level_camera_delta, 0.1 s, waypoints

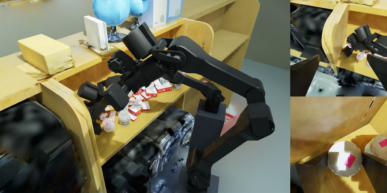R -268 647 633, -59 78 -22, -35 0 94, 52. L -95 352 491, -72 64 26, 35 1 94, 86. Camera 697, 0 60 80, 100 0 0

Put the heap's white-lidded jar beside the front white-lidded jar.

R500507501500500501494 L500500501500501500500
